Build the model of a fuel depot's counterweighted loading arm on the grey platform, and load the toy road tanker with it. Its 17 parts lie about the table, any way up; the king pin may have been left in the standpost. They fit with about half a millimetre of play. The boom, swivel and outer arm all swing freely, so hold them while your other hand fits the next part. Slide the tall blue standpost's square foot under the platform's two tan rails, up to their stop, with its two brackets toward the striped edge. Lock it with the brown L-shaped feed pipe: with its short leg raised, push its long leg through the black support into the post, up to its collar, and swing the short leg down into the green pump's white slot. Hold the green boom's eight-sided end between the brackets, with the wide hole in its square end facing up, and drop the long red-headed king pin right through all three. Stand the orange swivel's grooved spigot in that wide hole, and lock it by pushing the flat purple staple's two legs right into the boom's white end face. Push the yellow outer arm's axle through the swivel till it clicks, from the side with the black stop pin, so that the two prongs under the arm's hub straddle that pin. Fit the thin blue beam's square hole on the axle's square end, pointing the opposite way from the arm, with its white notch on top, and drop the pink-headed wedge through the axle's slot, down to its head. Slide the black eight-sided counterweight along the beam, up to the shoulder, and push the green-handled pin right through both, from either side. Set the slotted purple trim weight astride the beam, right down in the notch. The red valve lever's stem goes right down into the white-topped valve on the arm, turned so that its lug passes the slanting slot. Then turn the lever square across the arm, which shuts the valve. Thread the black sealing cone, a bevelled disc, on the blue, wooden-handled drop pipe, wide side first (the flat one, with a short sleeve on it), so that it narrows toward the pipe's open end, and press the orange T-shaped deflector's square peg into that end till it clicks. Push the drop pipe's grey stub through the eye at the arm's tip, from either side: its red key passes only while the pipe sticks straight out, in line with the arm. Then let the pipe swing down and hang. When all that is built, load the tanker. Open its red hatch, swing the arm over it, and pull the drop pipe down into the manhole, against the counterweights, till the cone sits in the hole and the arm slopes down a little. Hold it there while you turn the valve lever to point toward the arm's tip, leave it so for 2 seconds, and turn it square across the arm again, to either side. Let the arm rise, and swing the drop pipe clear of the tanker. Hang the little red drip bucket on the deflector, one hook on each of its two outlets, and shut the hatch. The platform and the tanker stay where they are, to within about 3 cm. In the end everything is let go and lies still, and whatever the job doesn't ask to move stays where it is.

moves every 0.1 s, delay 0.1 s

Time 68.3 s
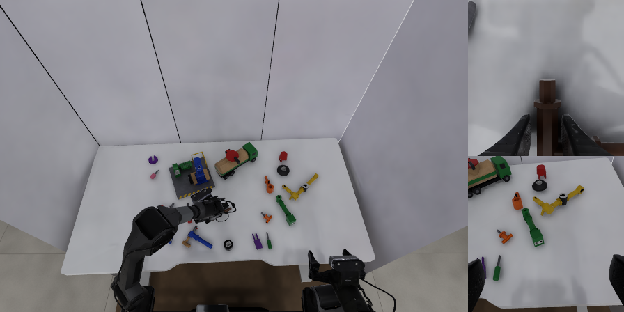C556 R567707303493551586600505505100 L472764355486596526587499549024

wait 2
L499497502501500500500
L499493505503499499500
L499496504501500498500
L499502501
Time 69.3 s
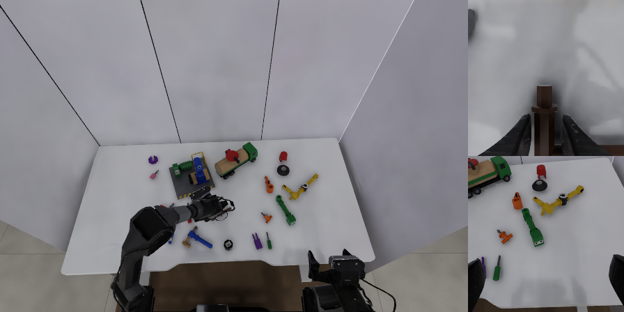C556 R567707303493551586600506505100 L472763356489596527587496549024

L500505498498500500476
L500505498498500500476
L500505498498500500485
L500505498498500500485
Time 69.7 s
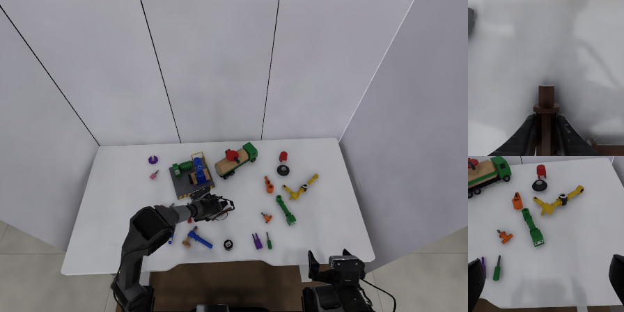C556 R567707303493551586600506505100 L472763356489596526587496549015

L500505498499500500486
L500505498
L500505498
L500505498
L500504498
L500504498
L500504498
L500504499
L500504499
L500504498499500500514
L500504498499500500510
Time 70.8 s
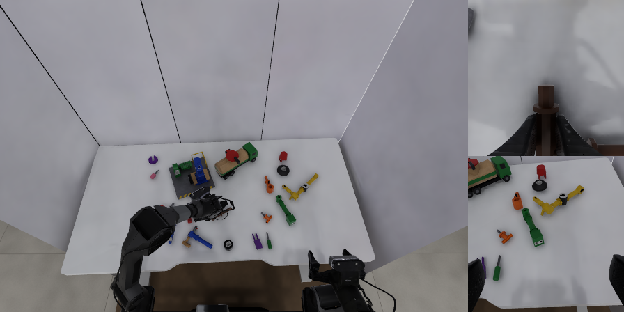C556 R567707303493551586600506505100 L472763356489596526587496549017

L500504498499500501508
L500498500
L500497501
L499497501
L499497501
L499497502
L499497501
L499497501
L500497501
L499497501
L499497501
L500497501
L500497501
L500497502
L500498501
L500498501
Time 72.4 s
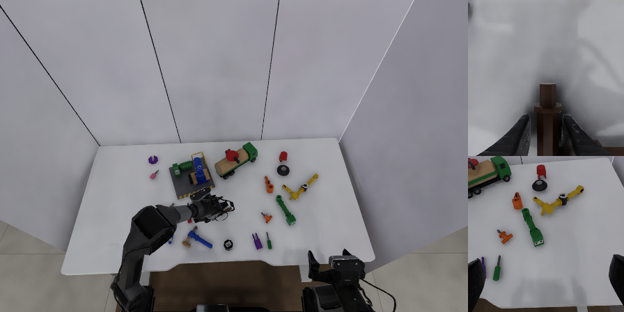C556 R567707303493551586600506505100 L472765356489596525587497549025

L500498501
hold
L500499501500500499488
L500499500500500499488
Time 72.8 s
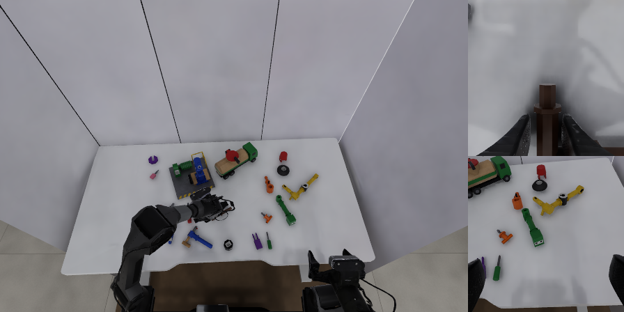C556 R567707303493551586600506505100 L472765356489596525587497549022

L500499500500500499493
hold
hold
hold
hold
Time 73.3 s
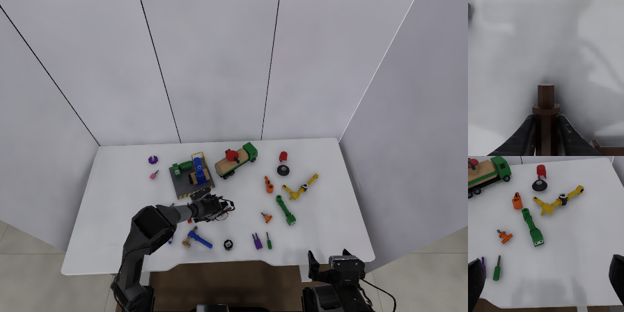C556 R567707303493551586600506505100 L472765356489596525587497549016

hold
hold
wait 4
L496491500501501500500
L492482501
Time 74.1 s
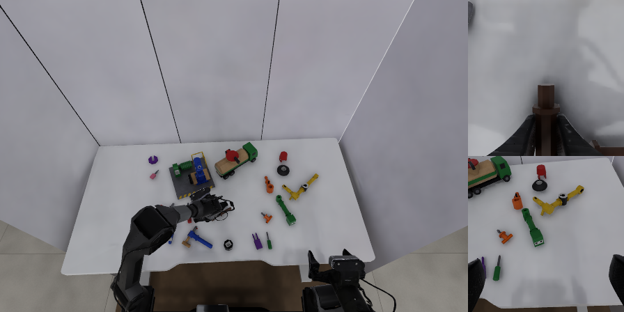C556 R567707303493551586600506505100 L471764356489596525587497549016

L480473501503501502500
L471469501505502503500
L461475500505502505500
L456480502506503506500
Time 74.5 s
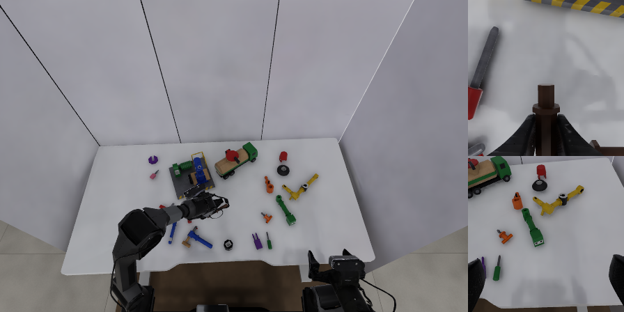C556 R567707303493551586600506505100 L466756356491595528587494549016

L457485504507504506500
L458488508507504506500
L459490512508505505500
L460491514508505505500
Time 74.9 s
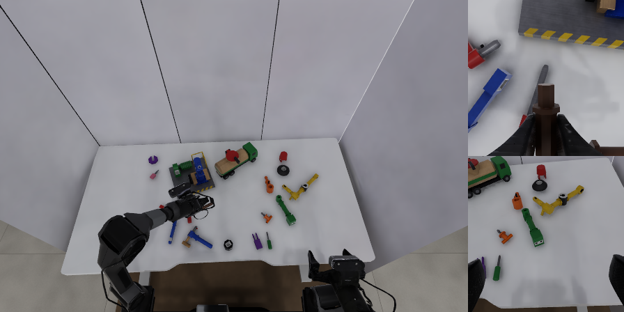C556 R567707303493551586600506505100 L451751357486593535588496547016

L462494519508505505500
L463496523509505505500
L465497525509505505500
L467499528508505505500
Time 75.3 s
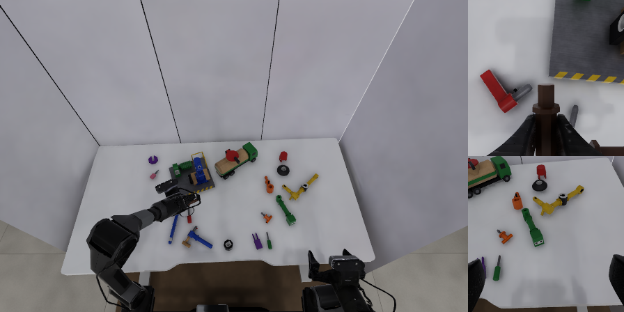C556 R567707303493551586600506505100 L436749364482588544591497542016

L469501532508504505500
L471503533507504504500
L474507535506504504500
L479507535506504503500
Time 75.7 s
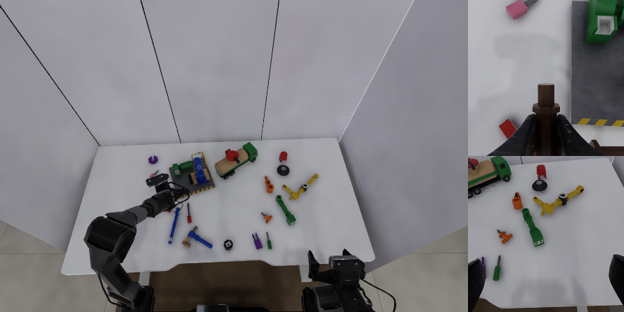C556 R567707303493551586600506505100 L427750372480584551592498539016

L484507533505504503500
L488506528504503502500
L493505524504502502500
L498505521503502501500
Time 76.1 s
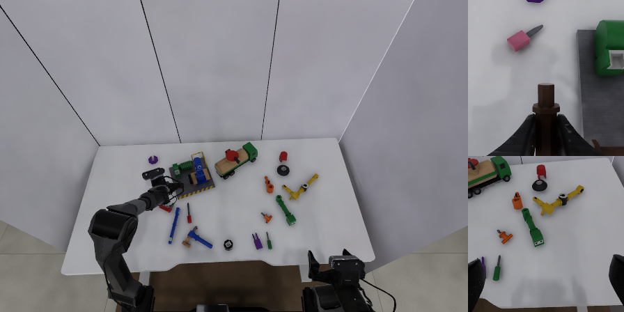C556 R567707303493551586600506505100 L421752382480581556593499536016

L500505518502502501500
L501504516
L500504514502501501500
L500504513
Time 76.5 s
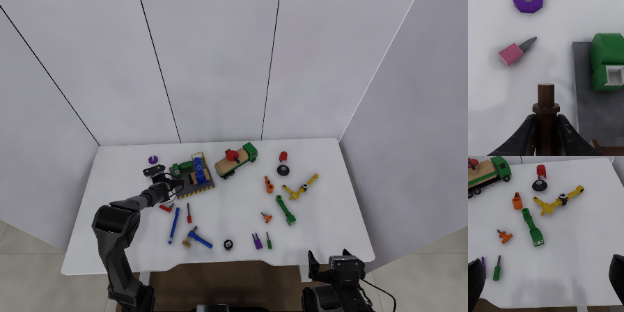C556 R567707303493551586600506505100 L421753386481580557594498534016

L500504513
L501504513
L501503510
L501502507
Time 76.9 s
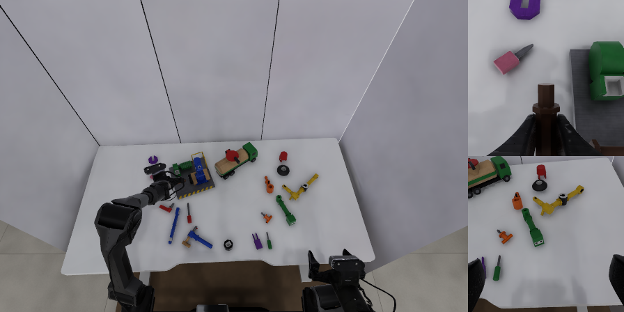C556 R567707303493551586600506505100 L421754389480579558594498534016

L501502504
L501502504
L501502504
L501502504
L500501503
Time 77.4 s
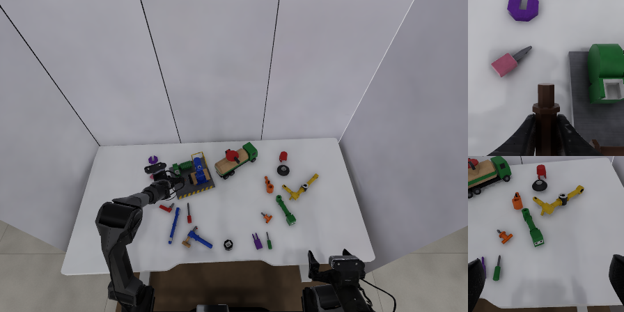C556 R567707303493551586600506505100 L422754390480579558594498534016

hold
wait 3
L502500500
L503501500499499499500
L504501500
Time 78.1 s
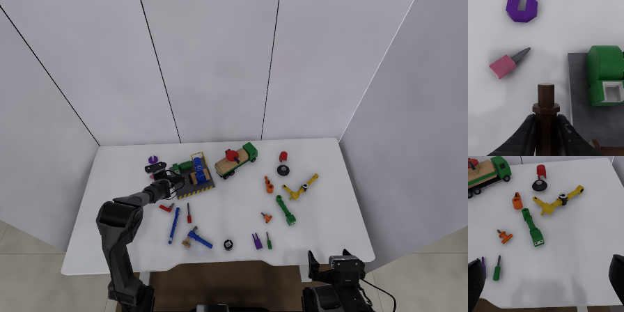C556 R567707303493551586600506505100 L422754391481579558594498534016

L504501500498499500500
L504501499
L504500499497499501500
L504501498497499501500
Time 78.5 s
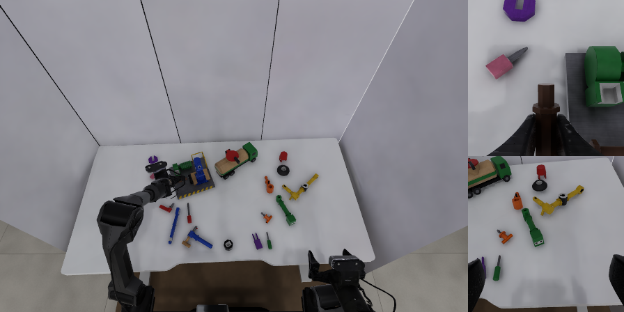C556 R567707303493551586600506505100 L423754391481580557594498534016

L504501498497499501500
L503501498
L502500498
L501500498
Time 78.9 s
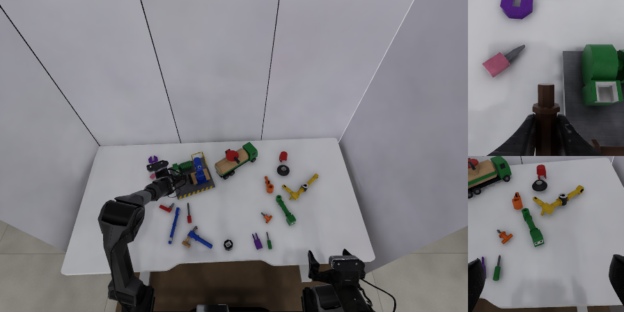C556 R567707303493551586600506505100 L423755391481581556594499535016

L501500498
L501500498
L501500498
L501500498
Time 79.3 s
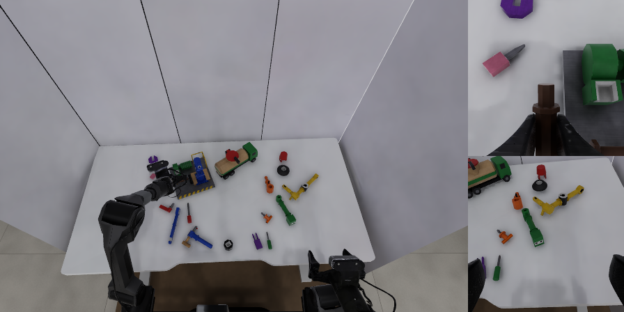C556 R567707303493551586600506505100 L423755391480581555594499535016

hold
hold
hold
hold
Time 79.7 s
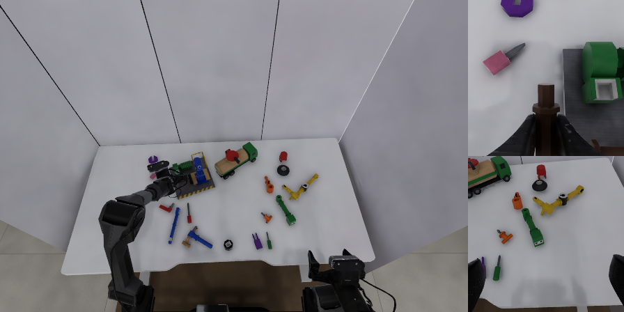C556 R567707303493551586600506505100 L424755391480581555594500535016

L502500500
L503500501
L504500501
L504500502
L504501502
L504501502
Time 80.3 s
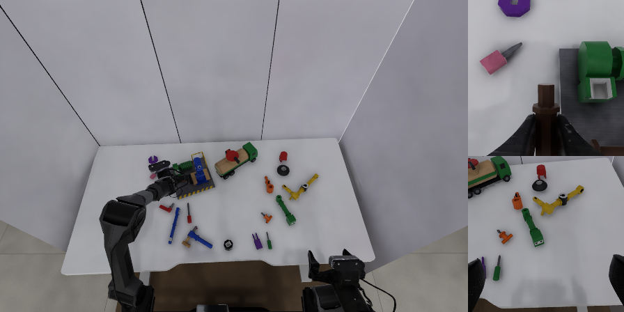C556 R567707303493551586600506505100 L425754391480581555594500535016

L506500503
L507500503
L507500503
L508500503
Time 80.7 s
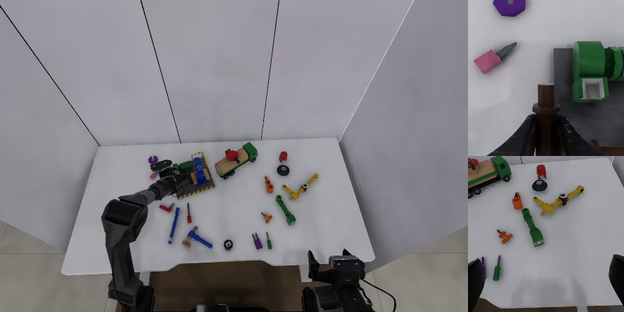C556 R567707303493551586600506505100 L427755392479581555594500535016

L508500504
L507500504
L507500504
L508500503
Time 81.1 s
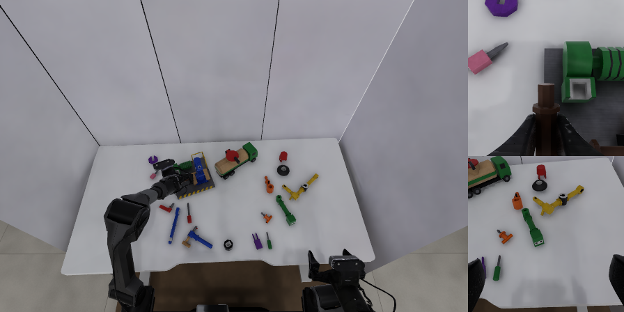C556 R567707303493551586600506505100 L429755393479581555594500535016

L507500503
L507500503
L508500504
L507500504
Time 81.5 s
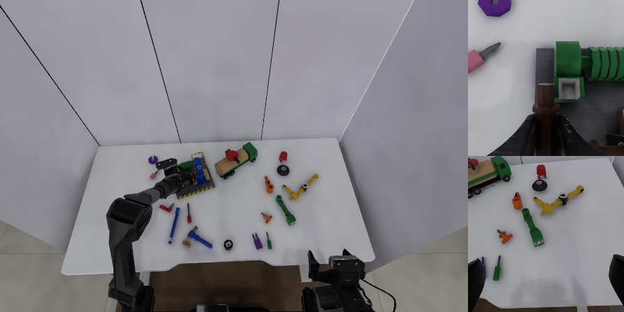C556 R567707303493551586600506505100 L431755394479581555594500535016

L508500504
L508500503
L507500503
L507500503
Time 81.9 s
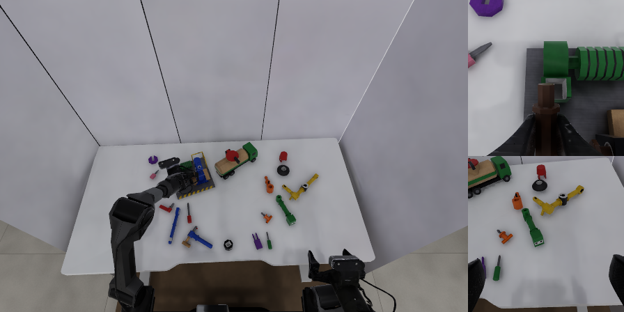C556 R567707303493551586600506505100 L434755395479581555594500535016

L506500503
L505500503
L503500502
L502500501
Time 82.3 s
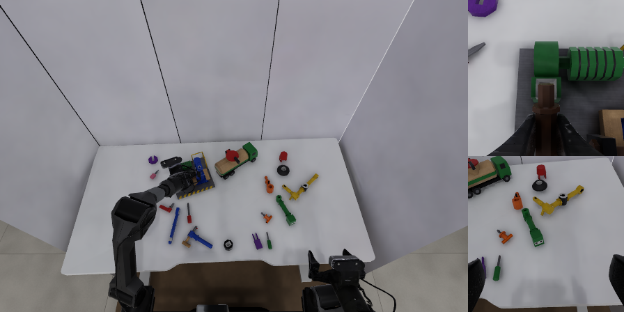C556 R567707303493551586600506505100 L436755395479581555594500535016

L502500501
L502500501
L502500501
L502500501
L502500501
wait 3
L500501500498500498500
L497501500496500498500
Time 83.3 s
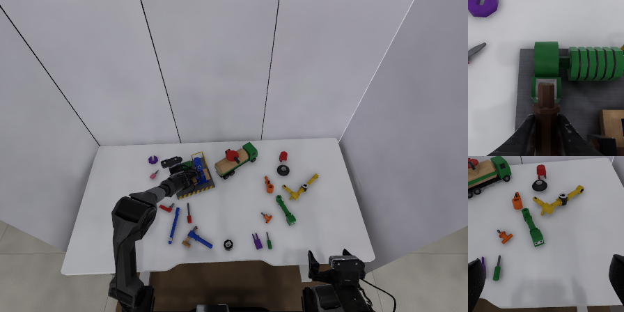C556 R567707303493551586600506505100 L436754395478581554593501536016

L498502500494500496500
L498502500493500495500
L498502500491500495500
L498502500489500495500
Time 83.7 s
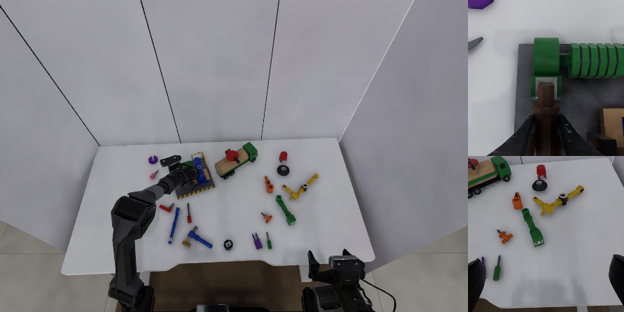C556 R567707303493551586600506505100 L436755395482585549593500536016

L498502500487500495500
L499502499487500494500
L499503499486500494500
L498503499486500493500
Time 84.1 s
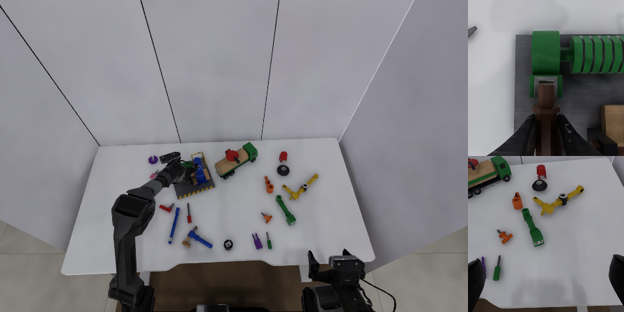C556 R567707303493551586600506505100 L436756395486592536594500535016

L499502499487500493500
L499502499487500494500
L499502499491500496500
L499501499496500498500
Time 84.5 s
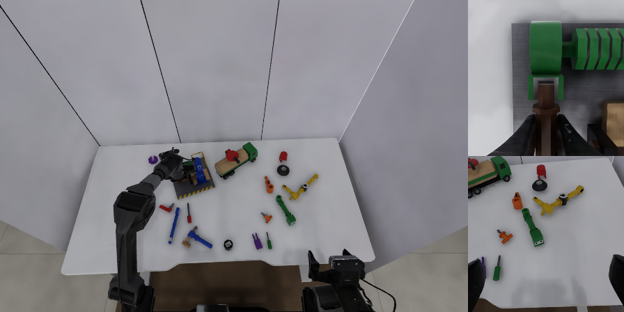C556 R567707303493551586600506505100 L436757395492597521594500535016

L499501499499500498507
hold
hold
hold
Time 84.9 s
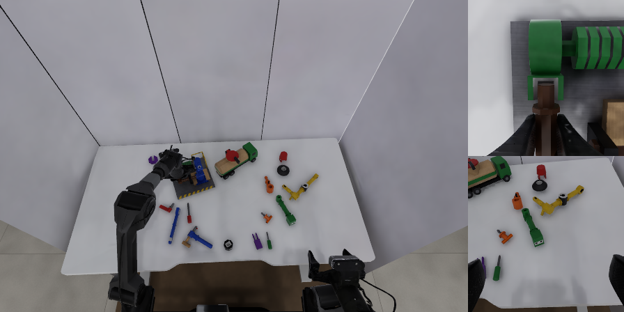C556 R567707303493551586600506505100 L436757395493598519594500535016

hold
hold
L499500500500499500515
L499500500500499500515
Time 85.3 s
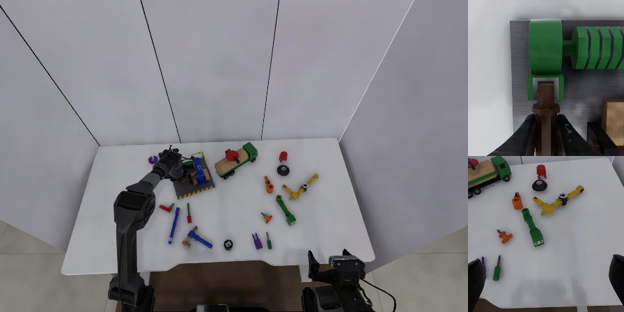C556 R567707303493551586600506505100 L436757395494598519594499535021

L498500499500500501509
L498500499
L498500499
L498499500
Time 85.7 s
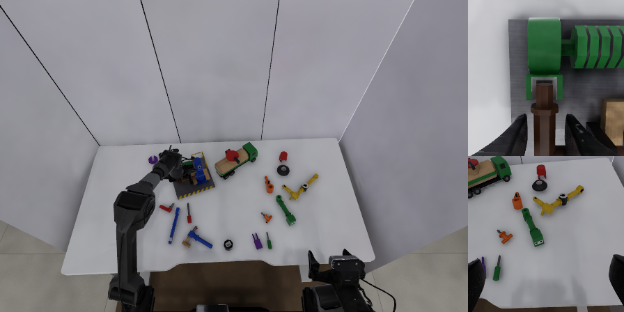C556 R567707303493551586600506505100 L436757395494598519594499535030

hold
hold
hold
hold
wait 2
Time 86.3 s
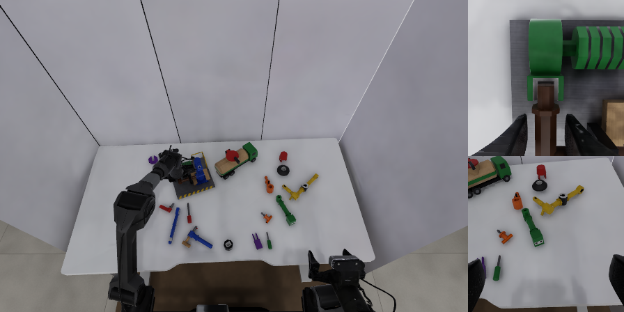C556 R567707303493551586600506505100 L436757395494598519594499535030

hold
L501490498
L503481496
L503473494
L504467494501501499500
L504465491502504500515
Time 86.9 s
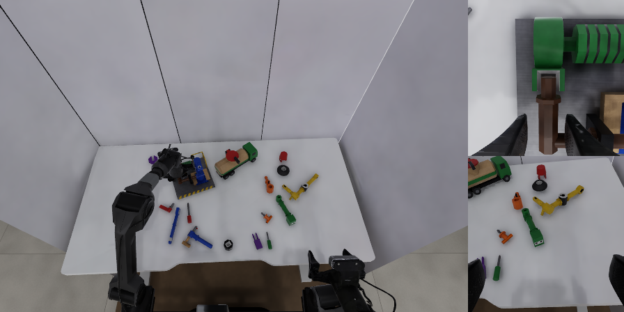C556 R567707303493551586600506505100 L436752394493598518594500535030

L504465488503506501515
L509468483504512503507
L514472480504516505500
L519475479505520507500
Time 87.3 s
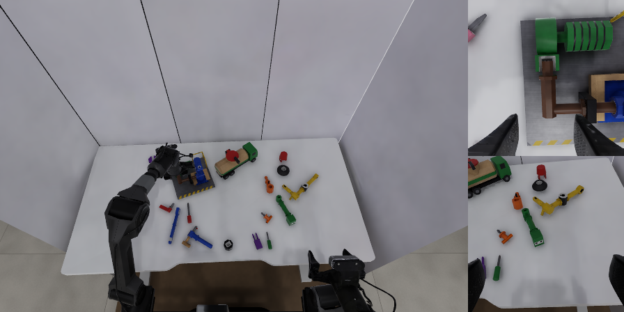C556 R567707303493551586600506505100 L437741390493597522596500529044

L524477480507522508500
L526479482508524508500
L528481485509524507500
L528483486509524507500
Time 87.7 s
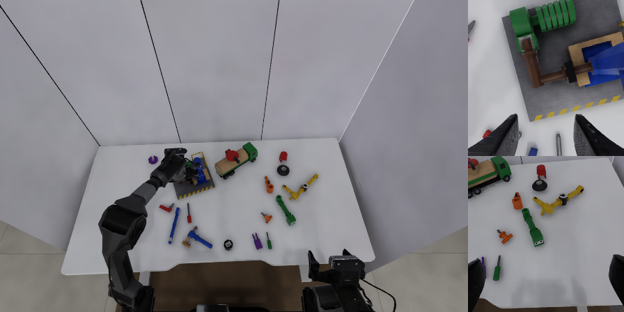C556 R567707303493551586600506505100 L444734382491595529600507506044

L529485487509524507500
L530486487508524507500
L530487487508524507500
L531488487508524507500
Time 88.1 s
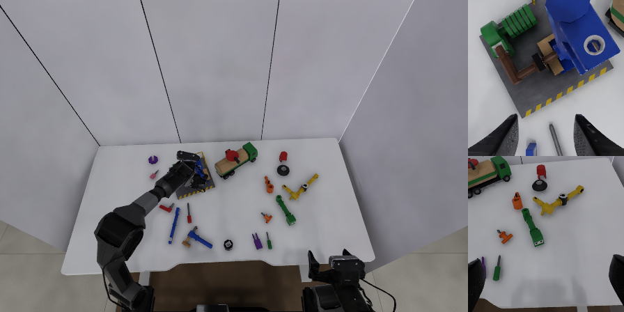C556 R567707303493551586600506505100 L454730376493591540596517479044

L531489488509524507500
L532490488509524507500
L532491488509524507500
L532492488509524507500
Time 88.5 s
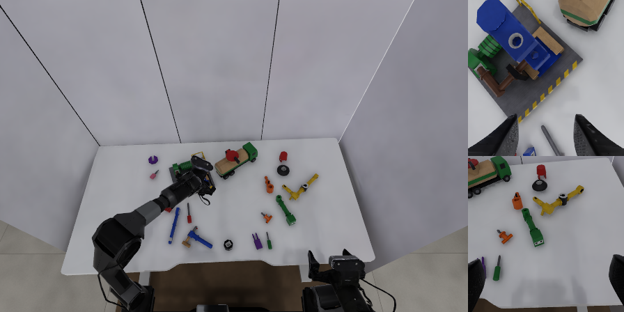C556 R567707303493551586600506505100 L463727372497587549586527457044

L533493489508524507500
L534494489508525507500
L534494489508525507500
L534495488508525507500
